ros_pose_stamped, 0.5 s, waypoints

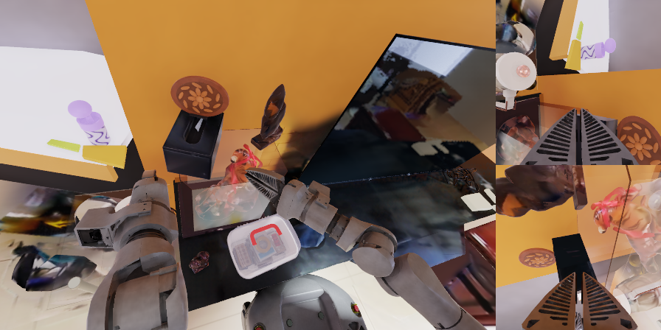R 520 336 433, 75 63 -22, -29 1 -96, 9. L 514 591 445, 86 14 -50, 50 4 87, 5. Camera 204 486 888, 59 -25 -77, -16 -97 19
right_pose: {position: {x: 0.5205, y: 0.3362, z: 0.4326}, orientation: {x: -0.673, y: 0.396, z: -0.209, w: 0.589}}
right_gripper: {position: 0.0089}
left_pose: {position: {x: 0.5141, y: 0.5911, z: 0.4446}, orientation: {x: 0.576, y: 0.647, z: 0.388, w: 0.316}}
left_gripper: {position: 0.0054}

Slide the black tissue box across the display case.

right_pose: {position: {x: 0.5225, y: 0.3524, z: 0.4365}, orientation: {x: -0.657, y: 0.414, z: -0.191, w: 0.600}}
right_gripper: {position: 0.0000}
left_pose: {position: {x: 0.5175, y: 0.5911, z: 0.4517}, orientation: {x: 0.571, y: 0.652, z: 0.382, w: 0.322}}
left_gripper: {position: 0.0000}
